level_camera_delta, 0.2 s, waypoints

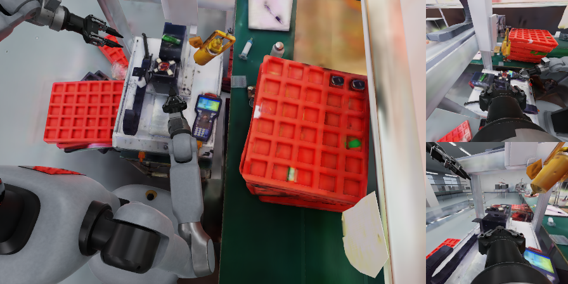R -154 1010 508, -20 32 93, 98 1 21, 0. L -311 833 596, 74 67 6, 8 -1 -100, 37. Camera 1116, 1 96 27, 100 -1 0

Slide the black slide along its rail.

R499498502502501500500 L500500500500500500499
